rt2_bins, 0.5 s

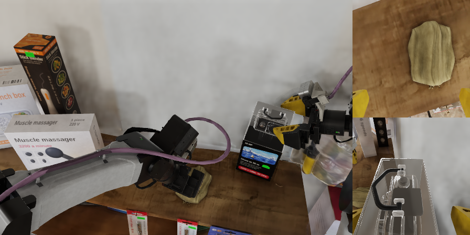R 408 -151 211, 23 92 -32, 97 -21 7, 80. L 264 84 96, 46 -11 -88, -24 -97 -1, 90. Camera -121 -7 705, 68 16 -71, 23 -97 0

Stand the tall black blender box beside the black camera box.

0 116 104 148 123 132 106 35 136 158 162 123 101 131 13
